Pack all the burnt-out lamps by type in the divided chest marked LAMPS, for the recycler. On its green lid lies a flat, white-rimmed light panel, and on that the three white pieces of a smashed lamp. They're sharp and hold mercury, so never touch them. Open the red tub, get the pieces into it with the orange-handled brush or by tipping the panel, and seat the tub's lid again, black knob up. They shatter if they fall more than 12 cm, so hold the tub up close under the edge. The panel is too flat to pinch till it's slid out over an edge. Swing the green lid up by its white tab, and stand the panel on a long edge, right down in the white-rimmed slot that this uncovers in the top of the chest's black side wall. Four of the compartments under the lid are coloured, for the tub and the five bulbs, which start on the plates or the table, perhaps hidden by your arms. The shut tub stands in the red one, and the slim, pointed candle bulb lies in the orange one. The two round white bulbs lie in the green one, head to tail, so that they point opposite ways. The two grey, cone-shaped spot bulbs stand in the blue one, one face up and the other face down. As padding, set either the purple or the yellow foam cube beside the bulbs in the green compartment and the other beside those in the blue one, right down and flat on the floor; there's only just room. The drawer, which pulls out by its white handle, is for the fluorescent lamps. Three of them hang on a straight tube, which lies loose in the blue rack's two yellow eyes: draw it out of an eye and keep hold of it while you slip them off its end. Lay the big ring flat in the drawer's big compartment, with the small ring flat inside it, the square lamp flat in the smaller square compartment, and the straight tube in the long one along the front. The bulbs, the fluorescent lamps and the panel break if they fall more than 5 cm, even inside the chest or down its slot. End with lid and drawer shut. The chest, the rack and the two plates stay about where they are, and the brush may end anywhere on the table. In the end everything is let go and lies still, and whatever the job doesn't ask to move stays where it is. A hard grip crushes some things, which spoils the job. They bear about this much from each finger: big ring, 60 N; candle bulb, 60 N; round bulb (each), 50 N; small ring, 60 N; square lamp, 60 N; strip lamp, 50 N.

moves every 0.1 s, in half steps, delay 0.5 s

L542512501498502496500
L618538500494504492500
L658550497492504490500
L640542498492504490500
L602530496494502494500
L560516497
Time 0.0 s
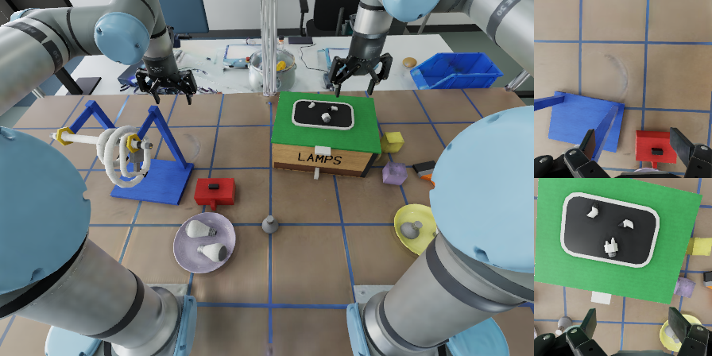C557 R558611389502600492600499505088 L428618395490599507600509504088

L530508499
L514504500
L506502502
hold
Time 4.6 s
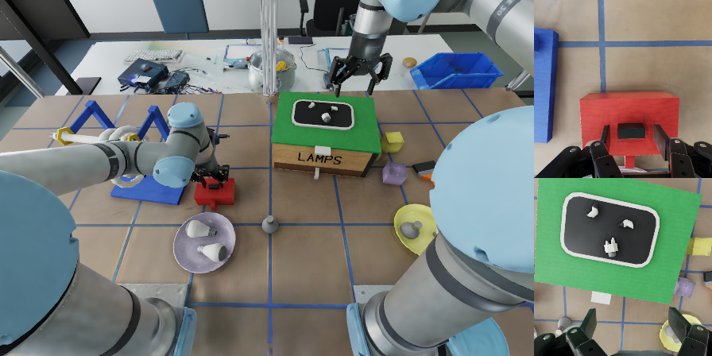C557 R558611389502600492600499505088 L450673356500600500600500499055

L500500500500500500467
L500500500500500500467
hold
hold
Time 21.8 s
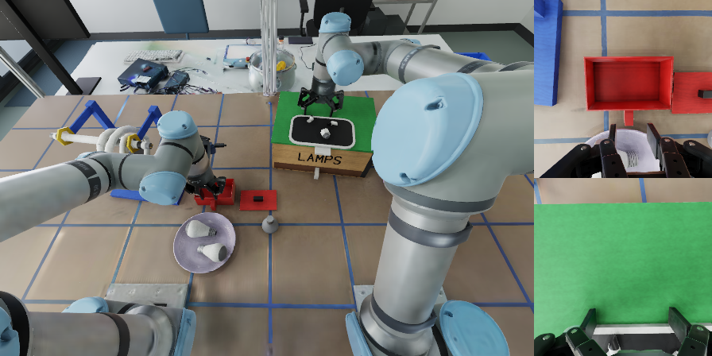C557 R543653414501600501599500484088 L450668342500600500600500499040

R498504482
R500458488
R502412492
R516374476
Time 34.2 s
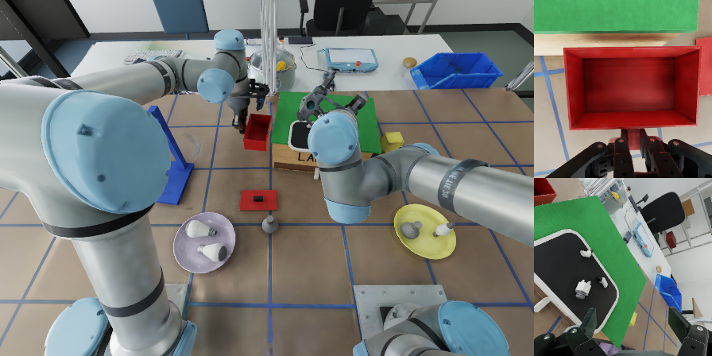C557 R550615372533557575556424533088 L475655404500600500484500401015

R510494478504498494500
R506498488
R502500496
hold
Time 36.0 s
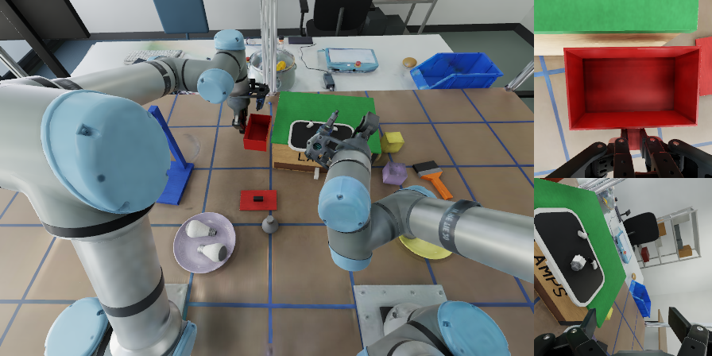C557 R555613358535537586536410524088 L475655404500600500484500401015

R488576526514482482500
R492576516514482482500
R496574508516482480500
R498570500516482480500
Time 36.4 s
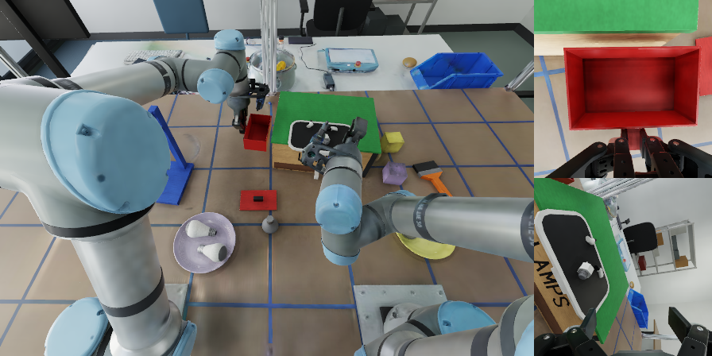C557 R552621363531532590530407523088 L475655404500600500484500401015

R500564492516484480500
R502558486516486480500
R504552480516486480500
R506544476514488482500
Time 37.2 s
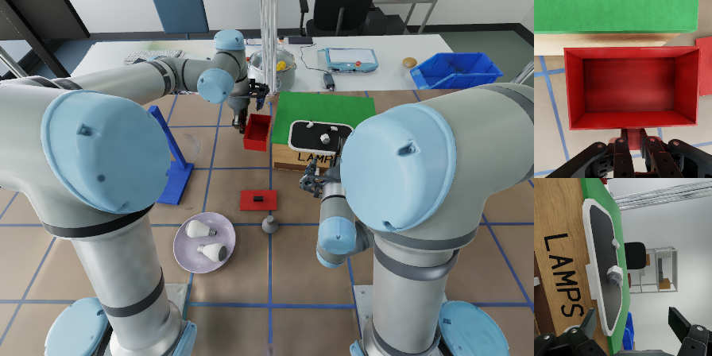C557 R551638366521517596512402515088 L475655404500600500484500401015

R502510490504498494500
R502506494
R500504498
hold
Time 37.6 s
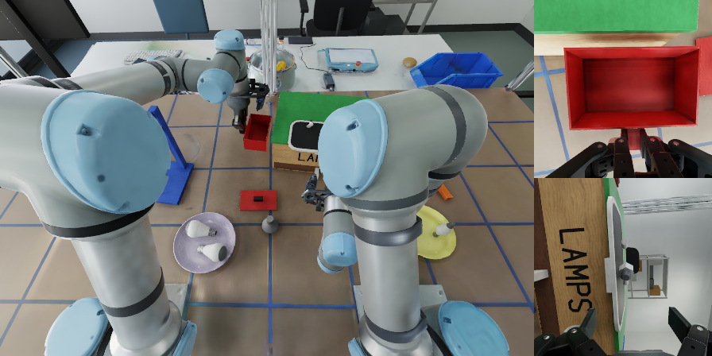C557 R551643363517510598504401509088 L475655404500600500484500401015

hold
hold
R502502512500500500460
R504504520500500500460
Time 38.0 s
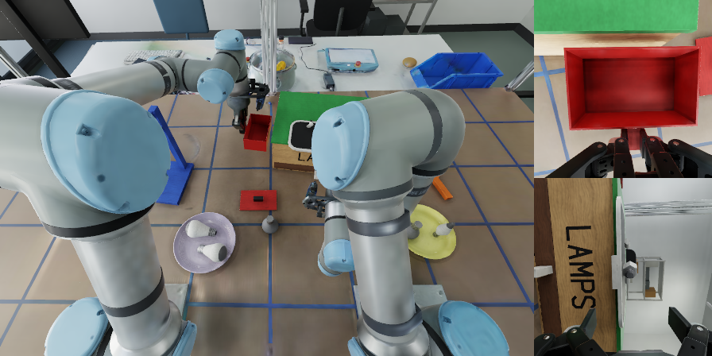C557 R552644362516507598501400507088 L475655404500600500484500401015

R504506528500500500460
R505508534
R505508534500500500466
R505508532500500500480
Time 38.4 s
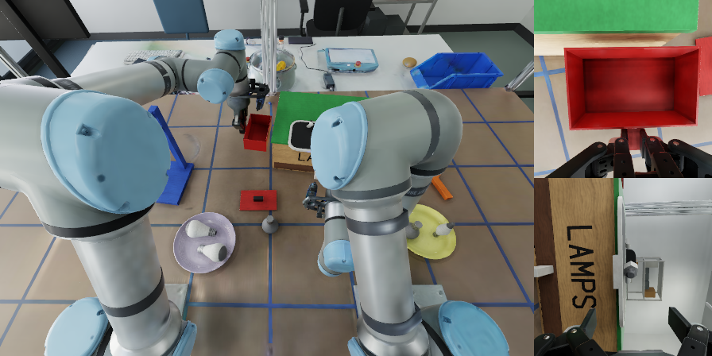C557 R552644362516507598501400507088 L475655404500600500484500401015

R504508528500500500493
R504506526500500500493
R504504524
R504502522
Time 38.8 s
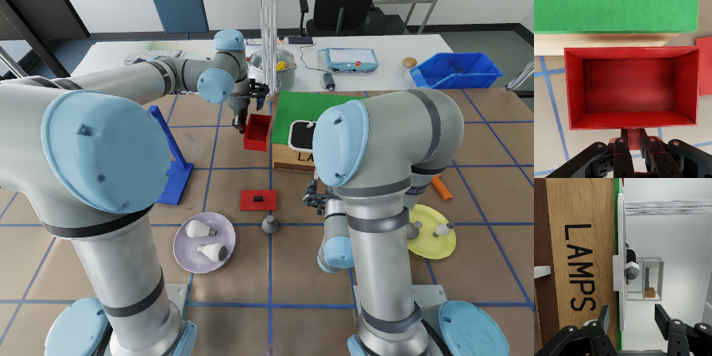C557 R552645364516507598501400507054 L475655404500600500484500401015

R504502520
R502502516
R502502514
R502502514
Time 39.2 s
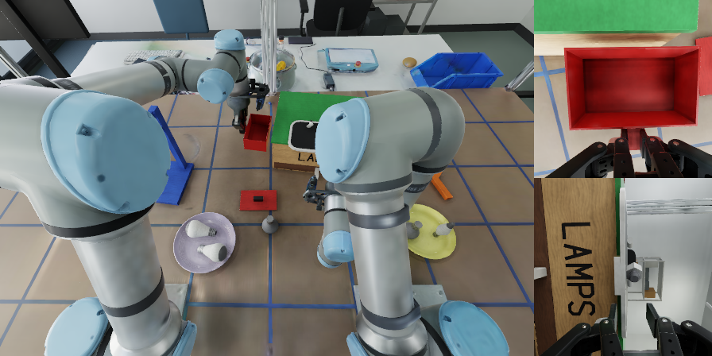C557 R553646368517507598501400507040 L475655404500600500484500401015

R502500512
R502500508
R502500506
hold
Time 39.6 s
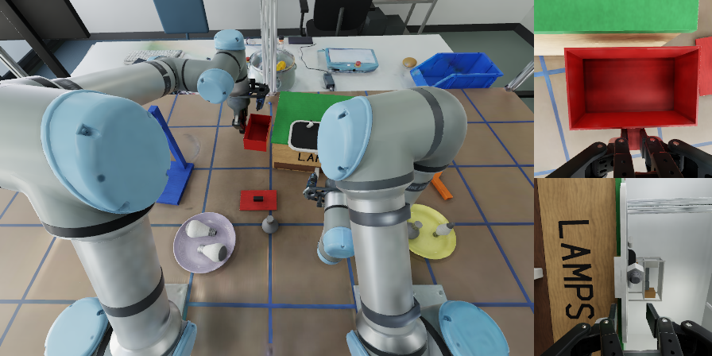C557 R553646370517507598501400507040 L475655404500600500484500401015

hold
R500500502500500500460
R500498500500500500460
R500498500500500500460
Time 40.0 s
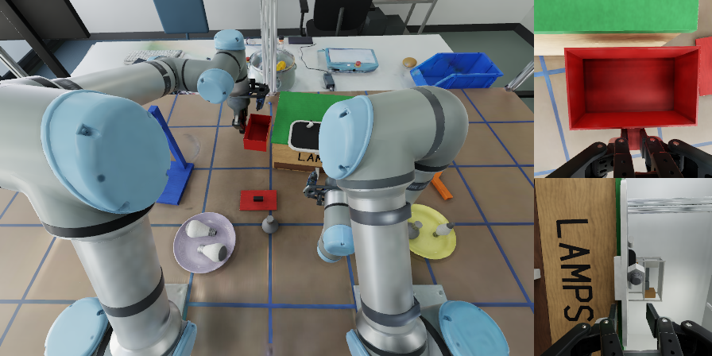C557 R553646372517507598501400507040 L475655404500600500484500401015

hold
R500498500500500500473
R500500500500500500488
R500500500500500500493
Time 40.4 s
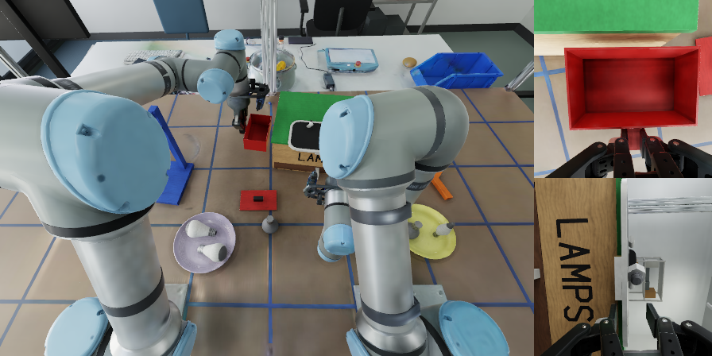C557 R553647372517507598501400507040 L475655404500600500484500401015

R500500500500500500493
R500500500500500500493
hold
hold
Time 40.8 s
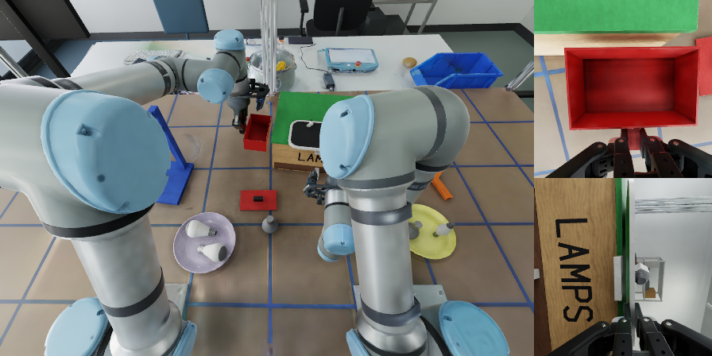C557 R553646372517507598501400507007 L475655404500600500484500401015

hold
hold
R500494500502500500493
R500486500506500500493
R500478500508500500493
R500472500512500500493
R500478500510500500493
R500484500506500500493
R500490500
R500496500
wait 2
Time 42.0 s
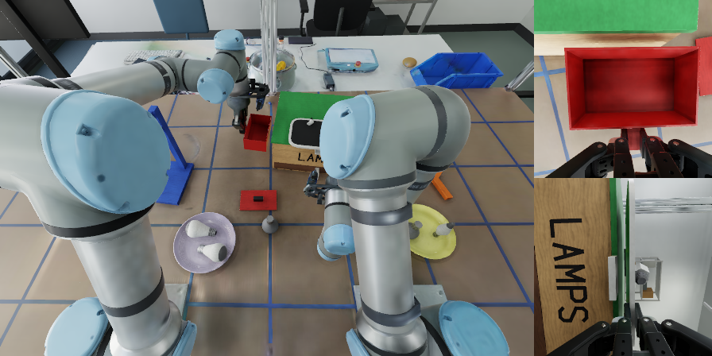C557 R553644372516504599501400504007 L475655404500600500484500401015

hold
hold
R488500502
R476500504
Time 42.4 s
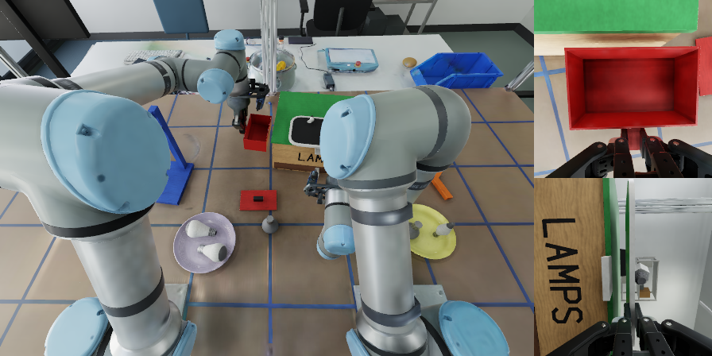C557 R553643372516502599501400502007 L475655404500600500484500401015

R464500509
R458498509502500500493
R464498509
R464498509
R462500509
R458500509
R454500511
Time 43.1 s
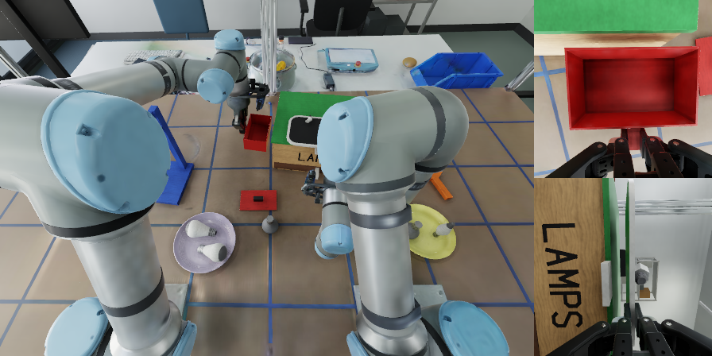C557 R551643372516502599500400502007 L475655404500600500484500401015

R464502509
R462500509
R462500509
R458500509502500498493
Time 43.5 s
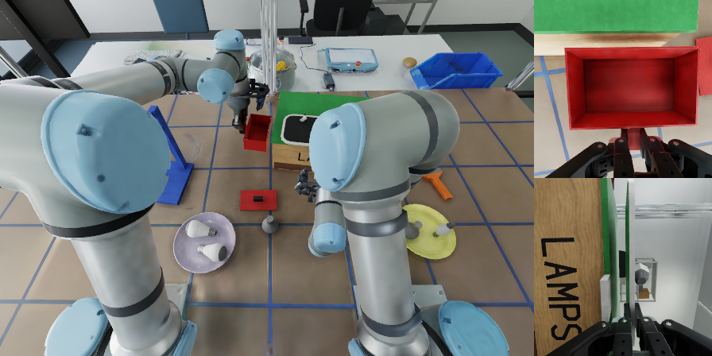C557 R547642374516502599500400501007 L475655404500600500484500401015

R454500509
R464500507
R464502509
R462504509
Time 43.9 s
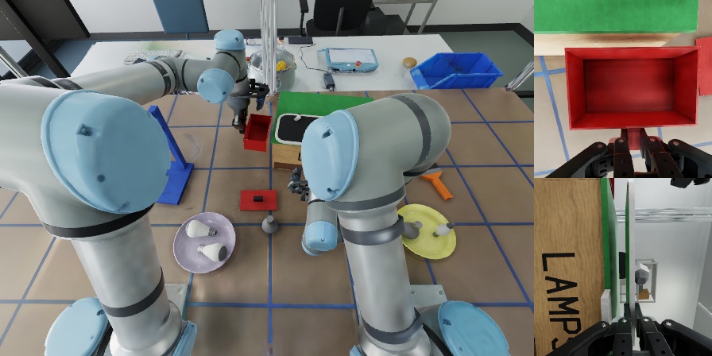C557 R542642375516501599500400501007 L475655404500600500484500401015

R458504509
R454504511
R464502509
R474498506500500492493
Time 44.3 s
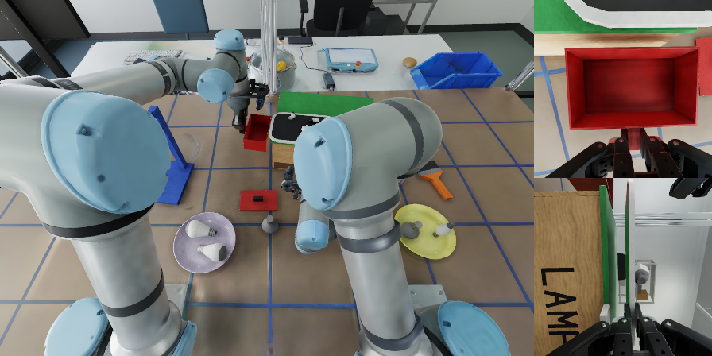C557 R537642376516500599500400500007 L475655404500600500484500401015

R484492504498500484493
R490486502496500478493
R492482500496500472493
R492478500496500472493
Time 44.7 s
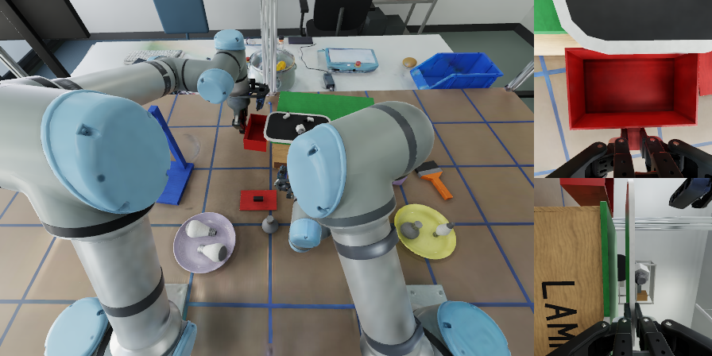C557 R532642377516500599500400500007 L475655404500600500484500401015

R492478500496500472493
R492476500496500474493
R492476500496500474493
R494480500496500478493
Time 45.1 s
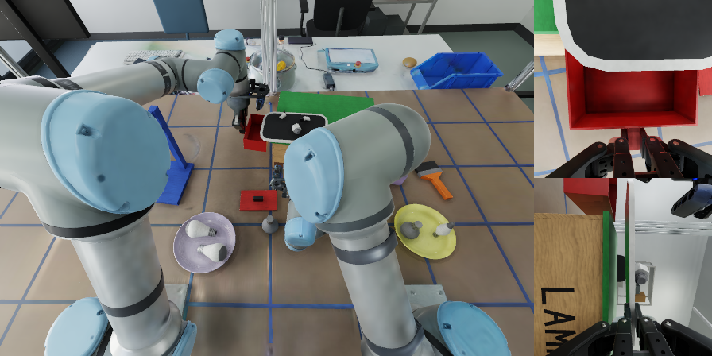C557 R530641378516500599494400501007 L475655404500600500484500401015

R494482500498500482493
R494484500498500484493
R496486500498500486493
R494486502498500488493
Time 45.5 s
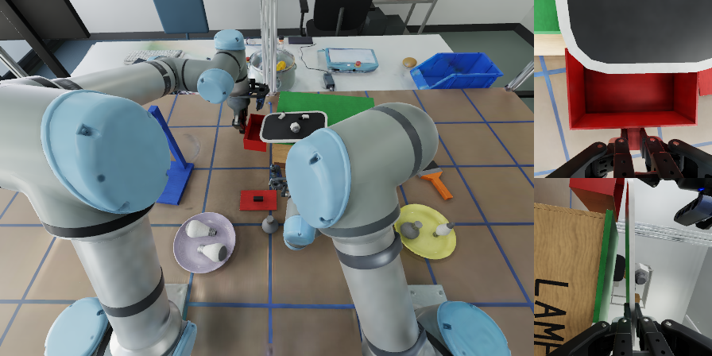C557 R529639378516500599483402503007 L475655404500600500484500401015

R494486502498500488493
R494486502498500490493
R494486500498500490493
R494486500500500490493
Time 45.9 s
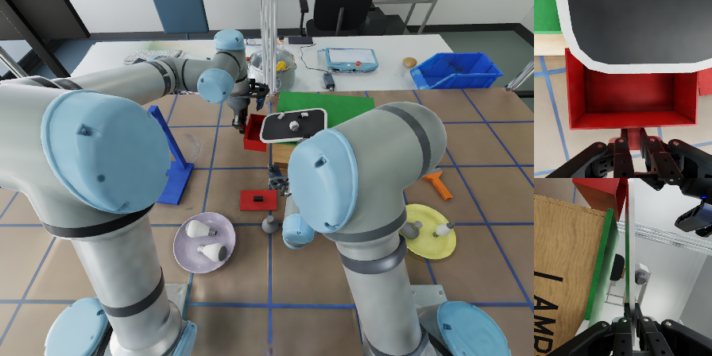C557 R528636378516500599475403504007 L475655404500600500484500401015

R494484500500500490493
R494484500500500488493
R494484500498500488493
R494486500498500488493
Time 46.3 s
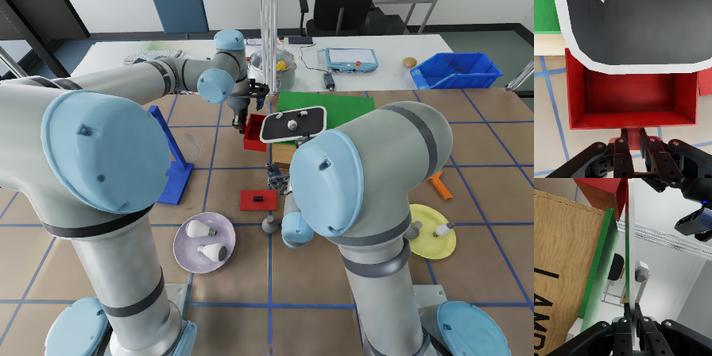C557 R528635378516500599470405505007 L475655404500600500484500401015

R494486502498500490493
R494486502498500490493
R494486502498500490493
R494486500498500490493
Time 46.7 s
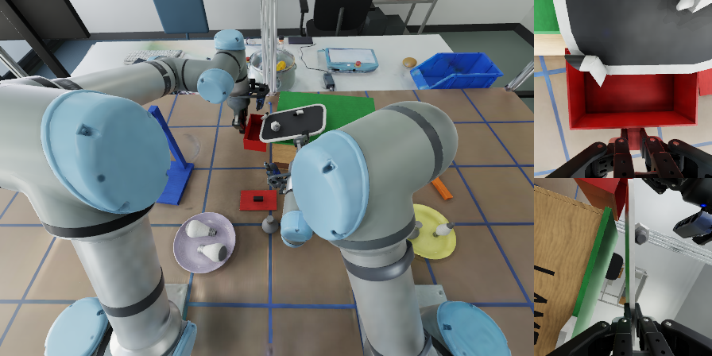C557 R527633378516500599466406506007 L475655404500600500484500401015

R494486500498500490493
R494490500500500492493
R496492500500500494493
R498496500
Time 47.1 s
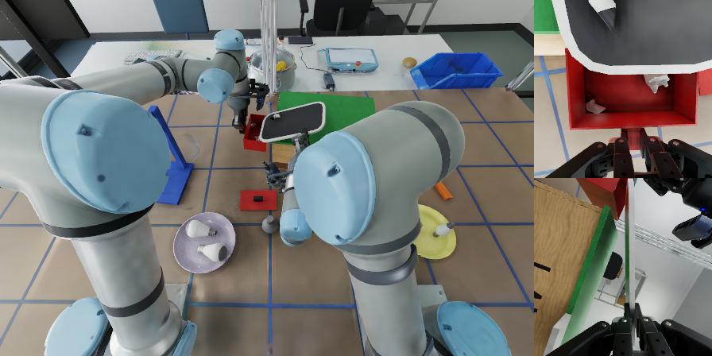C557 R526631378516500599461408507007 L475655404500600500484500401015

hold
hold
hold
hold
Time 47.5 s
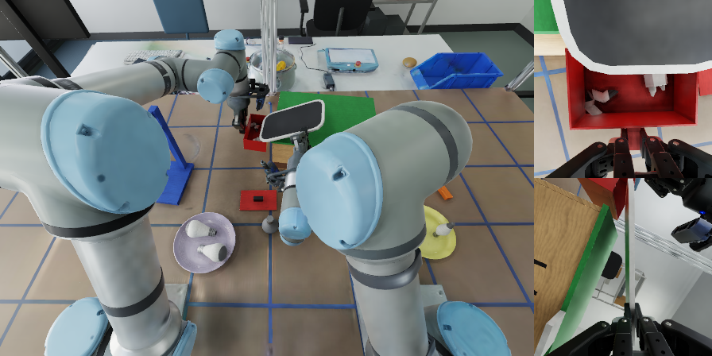C557 R526630378516500599458410507007 L475655404500600500484500401015

hold
hold
hold
R526466492498498498493
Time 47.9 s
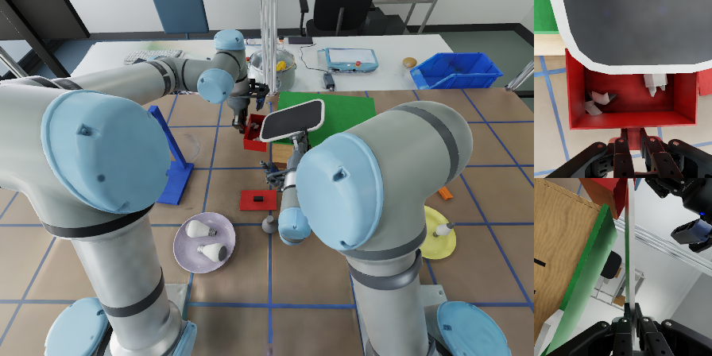C557 R526629378516500599457410507007 L475655404500600500484500401015

R552432483496498496493
R568400479486492486493
R578380477476486478493
R578370477467482471493
R576368475461480465493
R574368473457478463493
R574368473455478461493
R574368473455478461493
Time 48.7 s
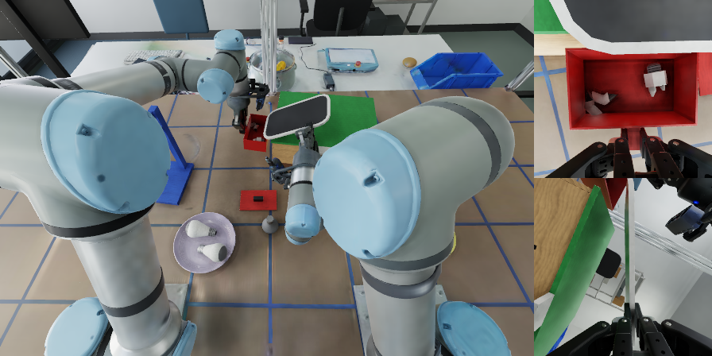C557 R530622377515502599455411508007 L475655404500600500484500401015

R574368471455478461493
R556400475465482471493
R538430481478488480493
R520462486488492488493
